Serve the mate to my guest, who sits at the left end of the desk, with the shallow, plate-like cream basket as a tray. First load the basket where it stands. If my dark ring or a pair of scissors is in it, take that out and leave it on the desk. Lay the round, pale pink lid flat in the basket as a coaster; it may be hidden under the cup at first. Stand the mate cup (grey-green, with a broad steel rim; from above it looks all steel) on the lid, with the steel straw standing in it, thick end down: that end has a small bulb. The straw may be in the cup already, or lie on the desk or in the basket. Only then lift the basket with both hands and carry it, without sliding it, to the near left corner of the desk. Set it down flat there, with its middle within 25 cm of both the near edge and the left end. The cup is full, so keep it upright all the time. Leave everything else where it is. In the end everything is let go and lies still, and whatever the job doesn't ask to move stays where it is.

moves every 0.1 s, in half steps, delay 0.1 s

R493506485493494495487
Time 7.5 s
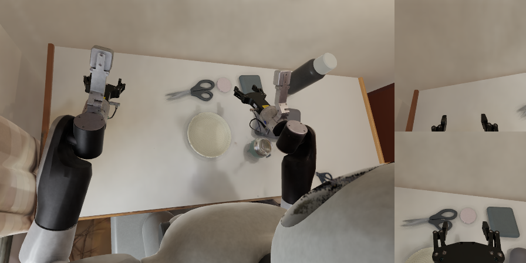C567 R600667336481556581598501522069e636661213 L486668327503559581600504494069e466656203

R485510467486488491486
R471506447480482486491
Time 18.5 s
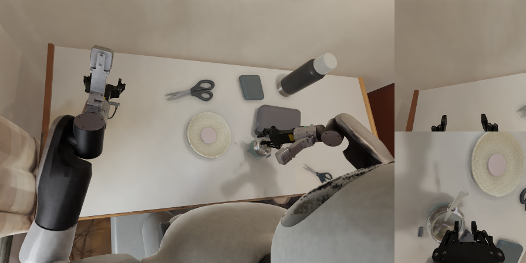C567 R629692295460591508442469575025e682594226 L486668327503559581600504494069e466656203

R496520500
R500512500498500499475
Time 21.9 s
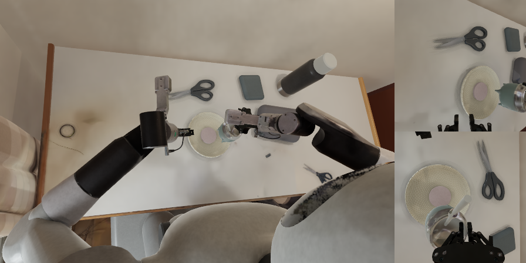C567 R593681309474592530504470595008e675598249 L549687293548585522586450506022e464653227

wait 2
R478508501
R455518500
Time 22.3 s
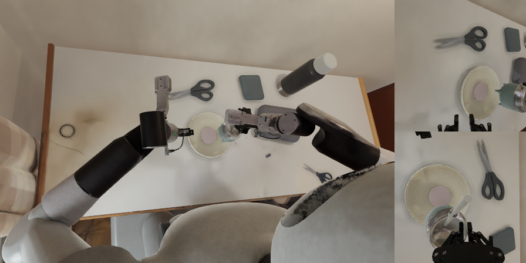C567 R593681309475591531505469595008e674599251 L549687293548585522586450507022e464653227

R440524495
R440528495
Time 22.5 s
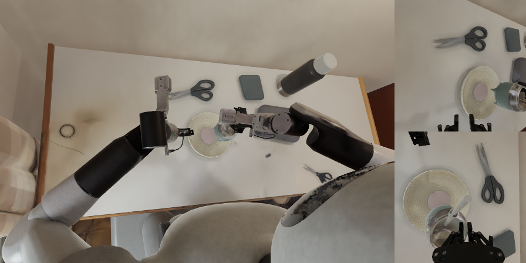C567 R588683309474591531505469595008e672600254 L549687293548585522586450507022e464653227

R457530495
R472532494
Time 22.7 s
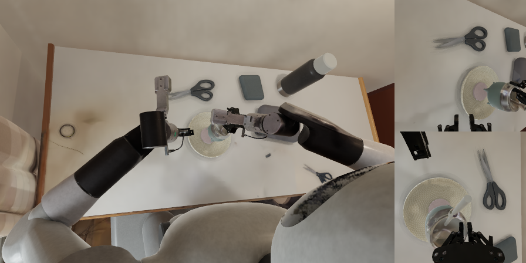C567 R583685309474591531504469595008e670602258 L549687293548585522586450507022e464653227

R489528496
R495524496
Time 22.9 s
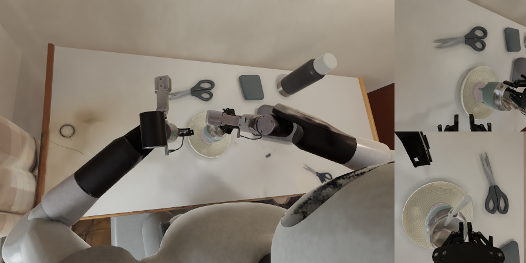C567 R581688309474591531504469595008e668604260 L549687293548585522586450507022e464653227

R499520497
R499518497
